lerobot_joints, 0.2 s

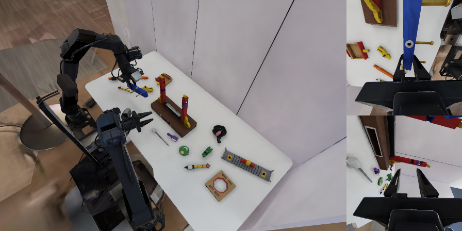R joints 72 134 -59 -30 -83 -55, 279 -3 141, 97 -22 -7, 11 18 98, 43. L joints -14 115 -87 56 -14 70, 321 213 158, 2 -24 -97, -100 -9 0, 23. Camera 30 -471 900, 37 43 -82, 76 -65 0
{"right_j1.pos": 72.3, "right_j2.pos": 134.5, "right_j3.pos": -58.7, "right_j4.pos": -29.5, "right_j5.pos": -83.5, "right_j6.pos": -55.1, "right_grip.pos": 44, "left_j1.pos": -13.9, "left_j2.pos": 115.1, "left_j3.pos": -86.9, "left_j4.pos": 56.3, "left_j5.pos": -14.3, "left_j6.pos": 69.8, "left_grip.pos": 24}

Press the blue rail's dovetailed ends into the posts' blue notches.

{"right_j1.pos": 72.0, "right_j2.pos": 137.1, "right_j3.pos": -55.0, "right_j4.pos": -48.1, "right_j5.pos": -83.9, "right_j6.pos": -69.1, "right_grip.pos": 43, "left_j1.pos": -13.9, "left_j2.pos": 115.1, "left_j3.pos": -86.9, "left_j4.pos": 56.3, "left_j5.pos": -14.3, "left_j6.pos": 69.8, "left_grip.pos": 0}
